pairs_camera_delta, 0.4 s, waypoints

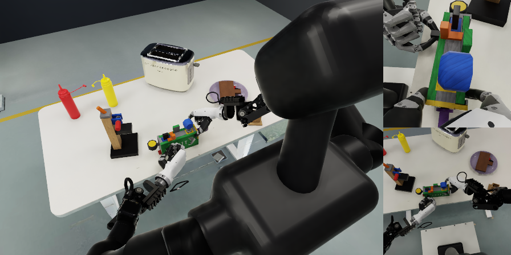R 2 14 967, -60 74 31, -51 -65 56, 46, tips -21 110 187, -21 174 203, -34 117 152, -55 123 145, -76 129 139. L -88 96 936, -35 -37 86, 92 -29 25, 14, tips 21 137 171, 23 188 182, 30 145 130, 52 150 125, 74 154 119. Camera 811, 0 -66 -75

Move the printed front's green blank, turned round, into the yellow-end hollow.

R: position x=+0 y=+1 z=-1 rotation rx=-0.1 ry=+0.0 rz=-0.2 grip=-46 index index_x=+0 index_y=+0 index_z=+0 | L: position x=+9 y=+13 z=-16 rotation rx=+0.2 ry=-0.1 rz=+0.2 grip=-14 thumb thumb_x=+0 thumb_y=+0 thumb_z=+0 index index_x=+0 index_y=+0 index_z=+0 little little_x=+0 little_y=+0 little_z=+0
